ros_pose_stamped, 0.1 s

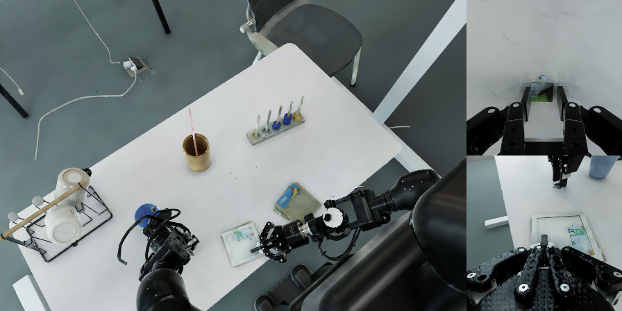R 241 89 21, 30 82 -49, 94 -34 0, 0. L 356 279 18, 1 0 -100, -9 100 0, 35. Camera 157 236 1108, 32 -24 -92, -60 -80 0
right_pose: {position: {x: 0.2412, y: 0.0885, z: 0.0210}, orientation: {x: -0.707, y: -0.495, z: -0.413, w: 0.290}}
right_gripper: {position: 0.0000}
left_pose: {position: {x: 0.3564, y: 0.2786, z: 0.0178}, orientation: {x: -0.044, y: 0.999, z: -0.002, w: 0.004}}
left_gripper: {position: 0.0351}

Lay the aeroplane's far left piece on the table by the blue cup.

right_pose: {position: {x: 0.2410, y: 0.0885, z: 0.0212}, orientation: {x: -0.707, y: -0.495, z: -0.413, w: 0.290}}
left_pose: {position: {x: 0.3575, y: 0.2777, z: 0.0137}, orientation: {x: -0.045, y: 0.999, z: -0.003, w: 0.005}}
left_gripper: {position: 0.0364}
